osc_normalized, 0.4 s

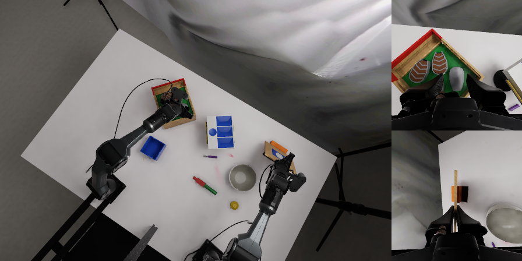R 513 -318 199, 51 -14 -85, -85 3 -52, 5. L 512 199 136, 47 3 -88, 6 -100 0, 50. Camera 276 -30 1187, 16 10 -98, 54 -84 0

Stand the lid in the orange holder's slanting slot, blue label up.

[0.066, 0.002, -0.104, 0.002, 0.008, -0.003, 1.00, -0.001, 0.003, 0.000, 0.010, -0.001, 0.004, -0.03]
